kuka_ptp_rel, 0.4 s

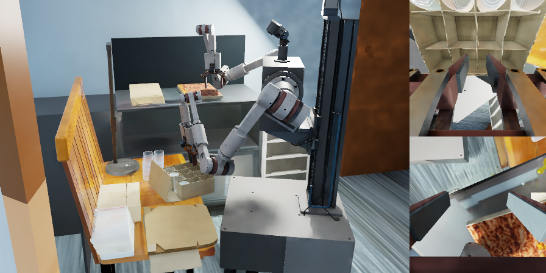R joints -31 58 82 -118 95 158 -18, 343 -402 383, -5 1 -100, 100 -2 -5, 78. L joints -120 -104 145 -100 -32 124 -111, 387 31 128, -12 -10 -99, 61 -79 0, 26. Camera 80 1769 897, 13 -93 -34, -99 -14 0

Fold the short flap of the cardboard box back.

L: PTP_REL {A1 0.63, A2 0.38, A3 0.42, A4 0.03, A5 -2.92, A6 -1.24, A7 -1.48}
L: GRIP(24.4)
